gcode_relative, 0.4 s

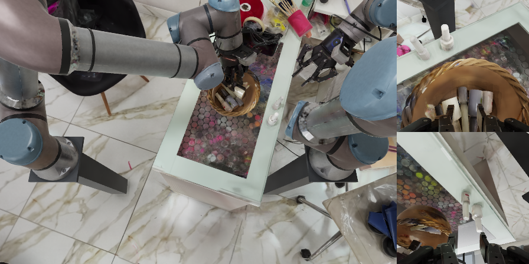R 233 -346 155, -41 56 -72, -81 -59 -1, 37. L 242 -143 102, -27 -22 -94, -64 77 1, 34. Camera -206 -8 897, 33 -1 -95, 0 -100 1

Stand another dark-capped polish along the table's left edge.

T1 G91 G1 X0.0 Y0.0 Z0.0 A0.0 B0.0 C0.0 S37.1
T2 G91 G1 X19.6 Y18.8 Z-27.1 A11.3 B-11.0 C1.9 S23.0
